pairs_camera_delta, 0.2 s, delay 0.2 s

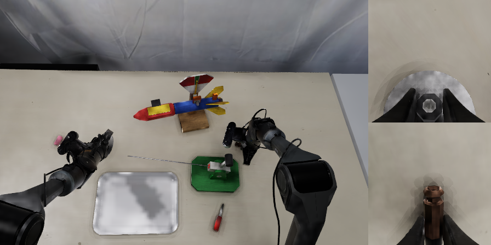R 221 82 1003, 1 30 95, 25 -93 29, 17. L -277 73 923, -6 -23 97, 62 -77 -14, 23. Camera 926, 4 -48 -88

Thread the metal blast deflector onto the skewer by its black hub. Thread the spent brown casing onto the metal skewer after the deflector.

R: position x=+0 y=+0 z=+0 grip=-17 | L: position x=+35 y=-11 z=-44 rotation rx=-3.5 ry=+16.9 rz=-10.7 grip=-23
